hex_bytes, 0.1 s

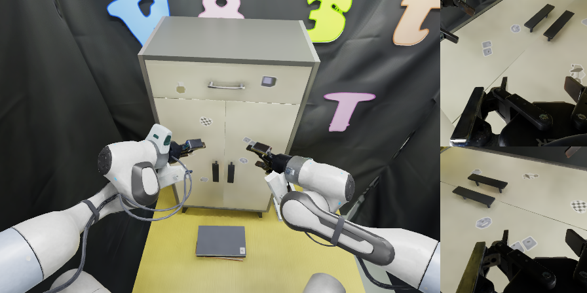R 118 646 580, -66 36 66, -44 -90 5, 88. L -87 624 588, 57 54 62, -75 64 13, 87. Camera 1354, 0 72 70, 100 0 0

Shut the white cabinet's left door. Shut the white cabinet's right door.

done
